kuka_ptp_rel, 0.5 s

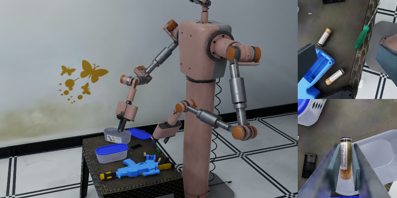R joints 137 -87 -141 -75 27 81 23, 493 -54 98, 38 19 -91, 45 -89 0, 13. L joints -96 -60 155 -121 -17 65 7, 333 165 87, 19 -46 -86, -96 -26 -7, 78. Camera 934 1684 941, -32 -88 -34, -94 34 0

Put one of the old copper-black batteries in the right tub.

R: PTP_REL {A1 -0.36, A2 4.41, A3 2.94, A4 0.74, A5 -0.93, A6 -0.63, A7 3.35}
R: GRIP(7.1)
